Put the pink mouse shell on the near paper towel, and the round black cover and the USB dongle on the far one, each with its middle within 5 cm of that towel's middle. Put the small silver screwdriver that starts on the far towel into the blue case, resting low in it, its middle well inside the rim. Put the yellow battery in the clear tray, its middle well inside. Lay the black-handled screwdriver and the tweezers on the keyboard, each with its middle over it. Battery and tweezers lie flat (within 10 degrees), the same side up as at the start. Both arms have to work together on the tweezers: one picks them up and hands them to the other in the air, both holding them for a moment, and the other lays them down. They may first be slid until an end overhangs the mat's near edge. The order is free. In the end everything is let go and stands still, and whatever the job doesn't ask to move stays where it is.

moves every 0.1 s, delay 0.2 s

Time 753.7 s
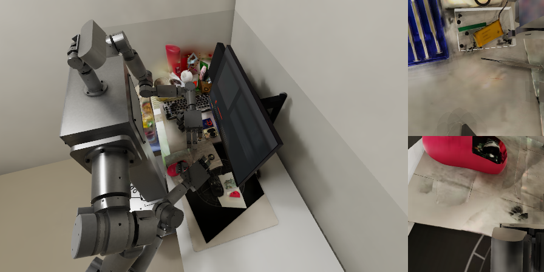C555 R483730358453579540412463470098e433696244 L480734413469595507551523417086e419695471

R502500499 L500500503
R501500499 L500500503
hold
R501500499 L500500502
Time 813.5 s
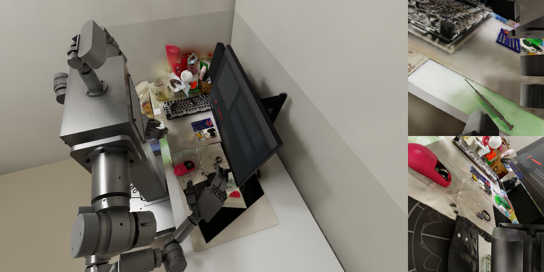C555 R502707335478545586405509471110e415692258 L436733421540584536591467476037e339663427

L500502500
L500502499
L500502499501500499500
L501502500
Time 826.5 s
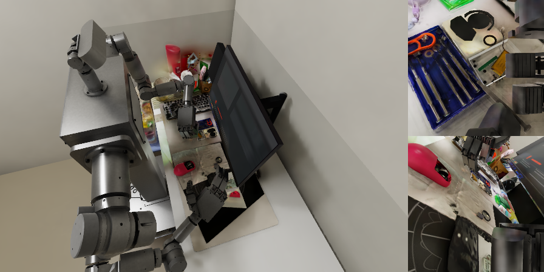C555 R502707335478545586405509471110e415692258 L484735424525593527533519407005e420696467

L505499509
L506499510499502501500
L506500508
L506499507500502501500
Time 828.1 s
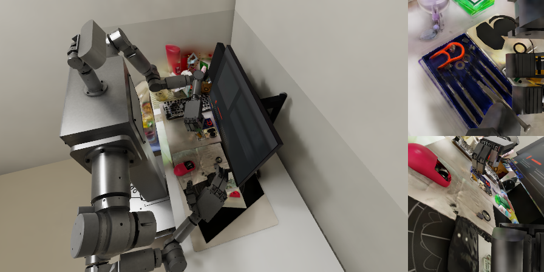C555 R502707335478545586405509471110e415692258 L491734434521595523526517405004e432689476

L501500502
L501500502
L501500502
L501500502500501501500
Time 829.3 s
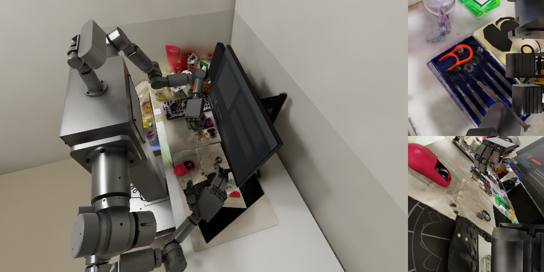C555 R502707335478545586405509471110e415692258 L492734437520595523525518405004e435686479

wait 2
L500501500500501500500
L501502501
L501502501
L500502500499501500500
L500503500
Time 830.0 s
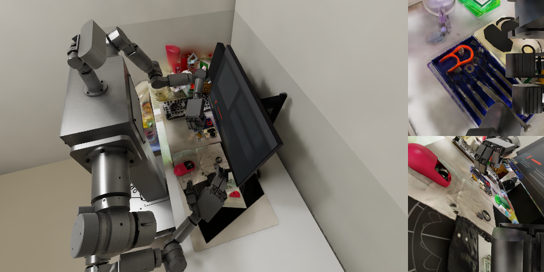C555 R502707335478545586405509471110e415692258 L493734437521595522524517404004e435686479

hold
L501501500
L501502500500501499500
L501502501
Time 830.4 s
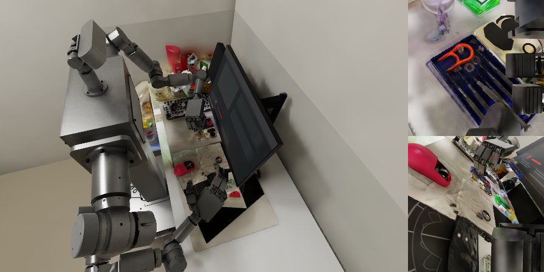C555 R502707335478545586405509471110e415692258 L493735437521595521523516404004e436685479

L500502501
L500502500
L500502500
Le499498505
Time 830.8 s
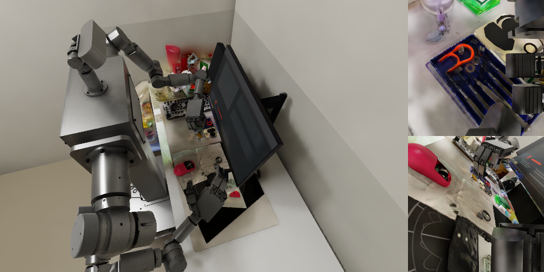C555 R502707335478545586405509471110e415692258 L493736437522595521522516404004e436685479

Le499499505
hold
hold
hold
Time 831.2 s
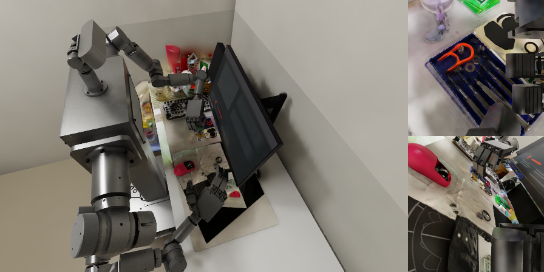C555 R502707335478545586405509471110e415692258 L493736437522595521522516404004e436685480

L500501500
hold
L501500500500500499511
L500500500500500499511
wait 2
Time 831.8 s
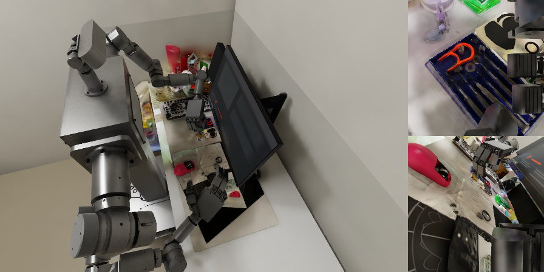C555 R502707335478545586405509471110e415692258 L493736437522595521522516404008e436685480

hold
hold
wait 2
L500497500500500500512
L500494500500500500512
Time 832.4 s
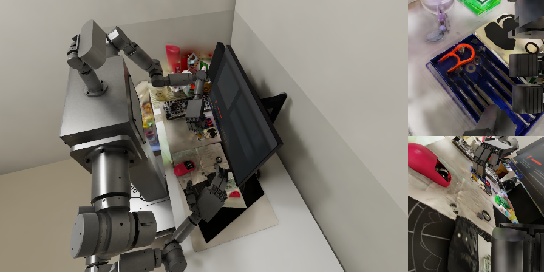C555 R502707335478545586405509471110e415692258 L493736437523595521522516404011e436685480

L500492500500500500528
L500490500500500500524
L500494500500501500510
hold
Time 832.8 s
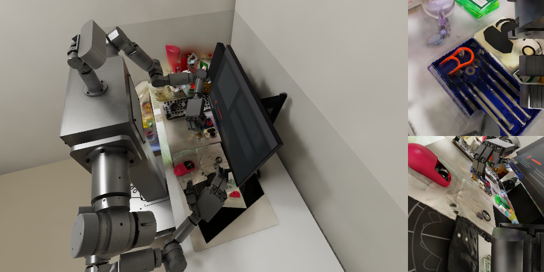C555 R502707335478545586405509471110e415692258 L493734437523595521522516404039e436685481

hold
hold
hold
L498495498500500500512
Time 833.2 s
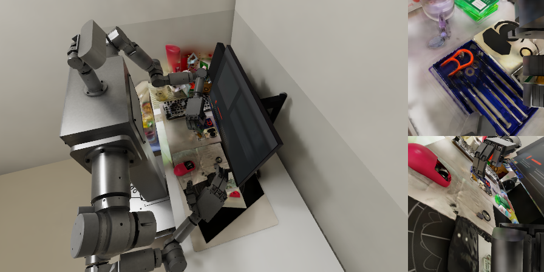C555 R502707335478545586405509471110e415692258 L493733437523595521522516404044e436685481

L496489497500500500512
L496488496500500500505
L496488496
L496488496
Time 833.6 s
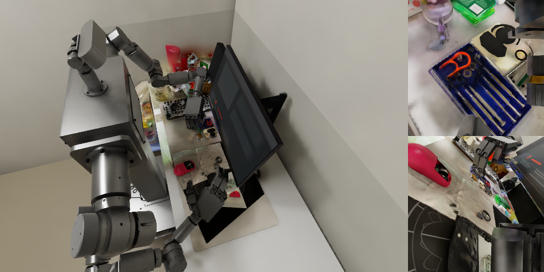C555 R502707335478545586405509471110e415692258 L492730437523595521522517404054e436685481

L495488496500499500512
L495487496500499500513
L495488496499499500506e495501506
L495488496e495501507
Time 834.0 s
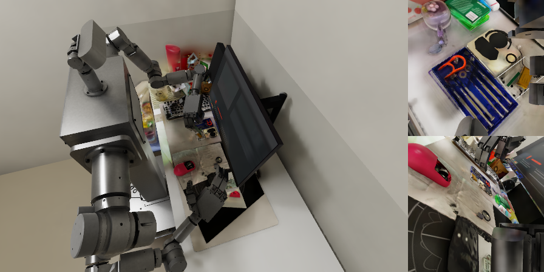C555 R502707335478545586405509471110e415692258 L491725435522595522522517404061e434686480

L495488497
L495488496499495499510
L494489495499490499510
L492490495498489500505
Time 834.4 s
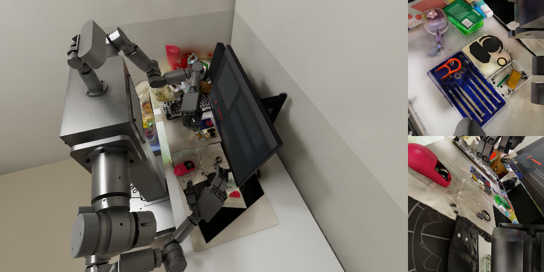C555 R502707335478545586405509471110e415692258 L488719433522595522525516404068e432687481

L495494497498494500500
L496497497498491499500
L494496495498485499500
L492497495497483500509
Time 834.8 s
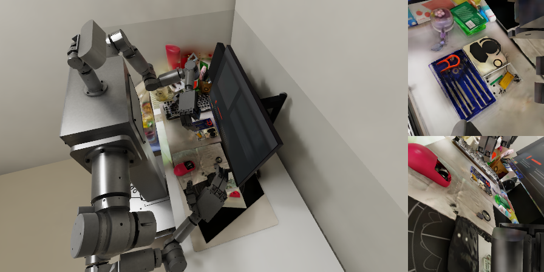C555 R502707335478545586405509471110e415692258 L485716431520596522535514407074e425691480

L492498496497483500509
L493499496497483500500
L494499496497483500500
L493499496497483499508
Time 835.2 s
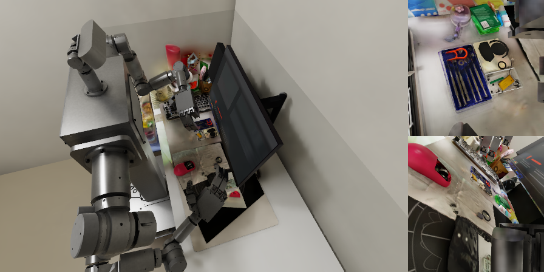C555 R502707335478545586405509471110e415692258 L483714430514596523559510420081e410698476

L493499496497483499508
L493498497496483499500
L493498498496483498500
L492498498497484499509
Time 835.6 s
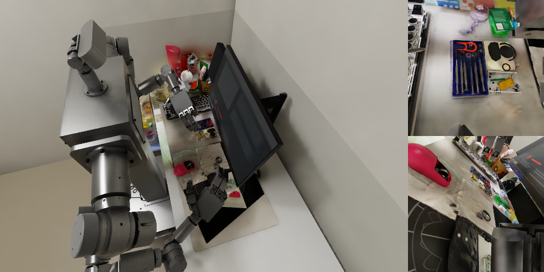C555 R502707335478545586405509471110e415692258 L480714428510597522575507435088e397701469

L493498499497485499509
L495499499498489499500
L494498499498488498500
L493496500497485497500
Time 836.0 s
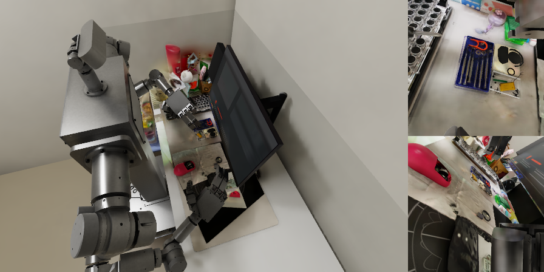C555 R502707335478545586405509471110e415692258 L477712427507598519590502456095e379700456

L491496500496483497514
L491496500496483497514
L491496500496483497507
L492495500496483497500
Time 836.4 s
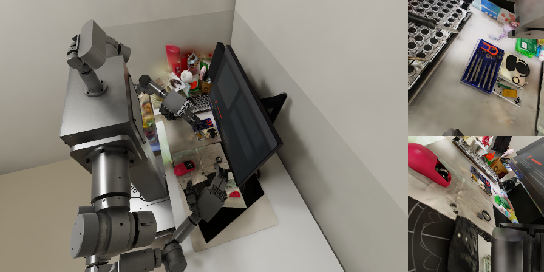C555 R502707335478545586405509471110e415692258 L475711428509598518596496474103e367694445

L494498500496490499500
L497500500498498500500
hold
hold
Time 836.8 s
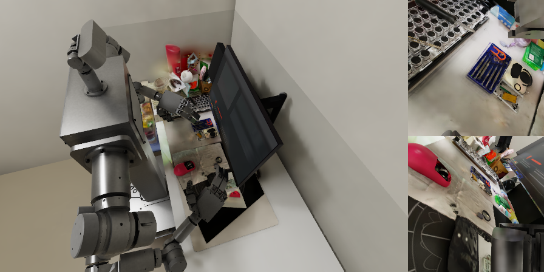C555 R502707335478545586405509471110e415692258 L472709428509599514599491495108e354682432

hold
hold
hold
hold
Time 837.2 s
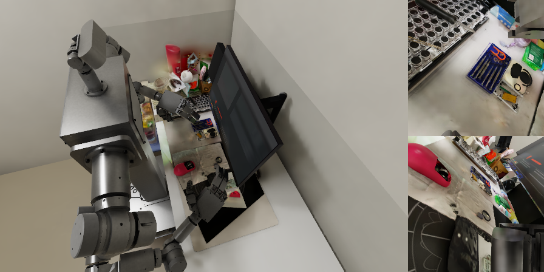C555 R502707335478545586405509471110e415692258 L472709428510599514599491494108e354682432

hold
hold
hold
hold
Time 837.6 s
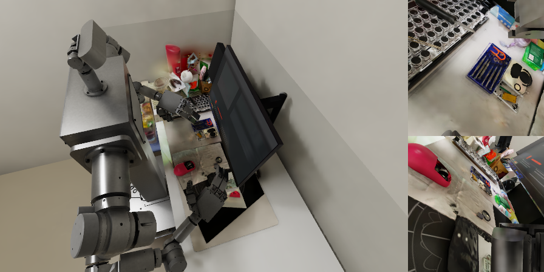C555 R502707335478545586405509471110e415692258 L472709428510599514599491494108e354682432

hold
hold
hold
hold
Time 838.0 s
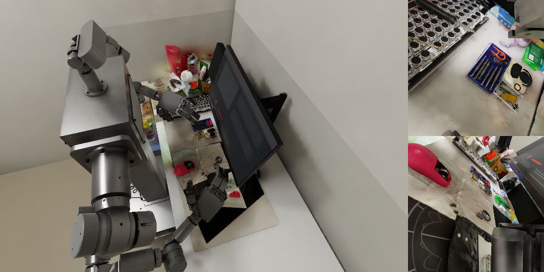C555 R502707335478545586405509471110e415692258 L472709428510599514599491494109e354682432

done
